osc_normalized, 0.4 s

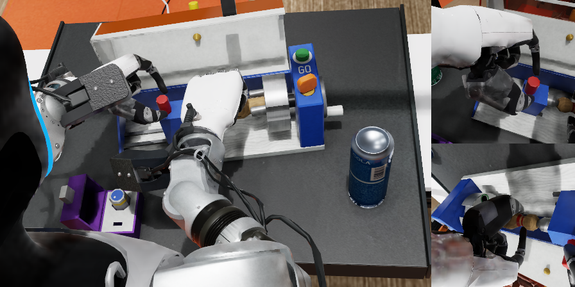R 407 -31 57, 46 -4 -89, 88 14 45, 28, tips 11 83 183, 0 126 183, -11 83 117, -28 85 117, -46 87 119. L 397 43 96, 14 -57 -81, -99 -12 -9, 34, tips 6 -76 185, -4 -128 181, -16 -83 118, -33 -83 117, -51 -87 118. Camera -117 -199 740, 55 19 -81, 11 -98 -16

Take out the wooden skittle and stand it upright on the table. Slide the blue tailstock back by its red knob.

[0.000, 0.002, 0.001, -0.001, 0.000, 0.000, 0.27, 0.000, 0.000, 0.000, 0.000, 0.000, 0.000, 0.000, 0.000, 0.000, 0.000, 0.000, 0.000, 0.000, 0.000, 0.000, 0.004, 0.004, 0.005, -0.005, -0.001, 0.004, 0.32, 0.000, 0.000, 0.000, 0.000, 0.000, 0.000, 0.000, 0.000, 0.000, 0.000, 0.000, 0.000, 0.000, 0.000, 0.000]
